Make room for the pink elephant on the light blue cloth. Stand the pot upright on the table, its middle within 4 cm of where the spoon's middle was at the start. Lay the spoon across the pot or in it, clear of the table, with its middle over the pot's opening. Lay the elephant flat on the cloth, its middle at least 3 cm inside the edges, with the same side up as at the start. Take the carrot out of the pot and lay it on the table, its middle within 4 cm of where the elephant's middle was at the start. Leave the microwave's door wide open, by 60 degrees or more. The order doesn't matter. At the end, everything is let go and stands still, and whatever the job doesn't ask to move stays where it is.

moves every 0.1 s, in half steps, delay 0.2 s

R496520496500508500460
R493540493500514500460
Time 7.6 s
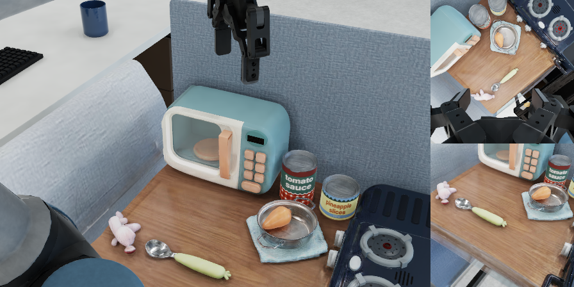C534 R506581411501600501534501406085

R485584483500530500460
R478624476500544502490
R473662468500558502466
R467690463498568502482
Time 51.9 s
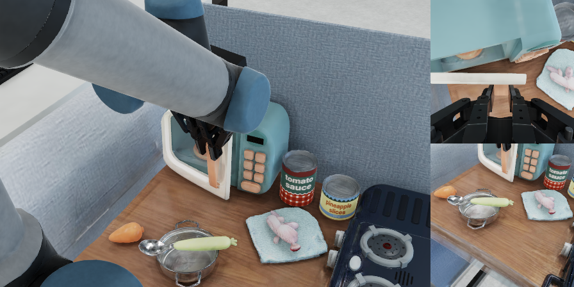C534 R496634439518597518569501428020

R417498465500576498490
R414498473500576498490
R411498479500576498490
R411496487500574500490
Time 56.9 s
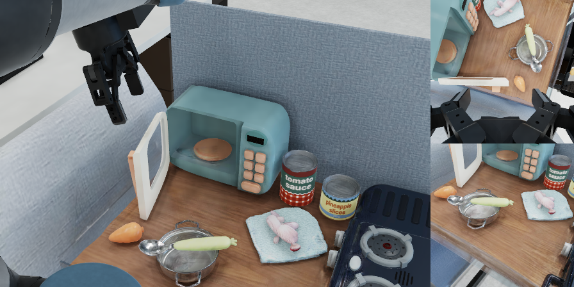C534 R467607431525597495481500402085

hold
hold
hold
hold
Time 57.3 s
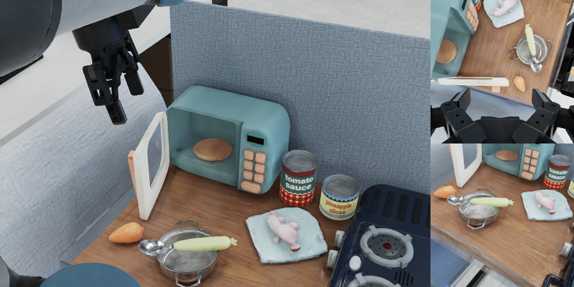C534 R467607431525597495481500402085

hold
hold
hold
hold
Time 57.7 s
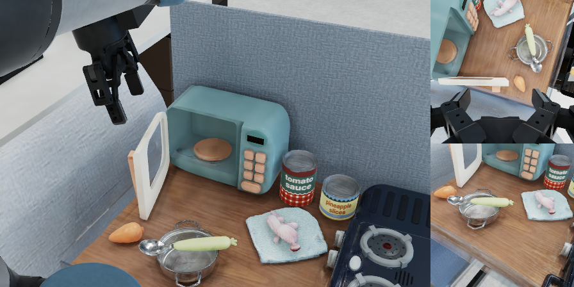C534 R467607431525597495481500402085

done
